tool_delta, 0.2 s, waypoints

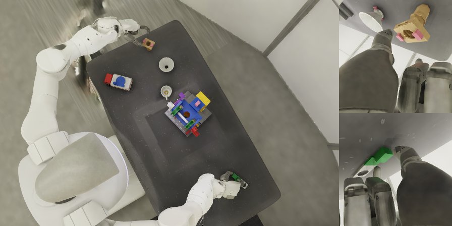R 341 1300 -138, 31 90 31, -74 2 68, 38, tips -51 -74 197, -47 -119 196, -23 -77 97, -4 -81 91, 15 -88 82. L -150 1214 607, 44 87 -22, 46 -1 89, 67, tips -53 60 200, -51 139 199, -21 75 100, -1 76 94, 18 83 84. Camera 1322, 0 99 16, 100 0 0

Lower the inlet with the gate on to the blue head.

R501500500500500500502t500500500i500500500 L500499500500500500503t500500500i500500500
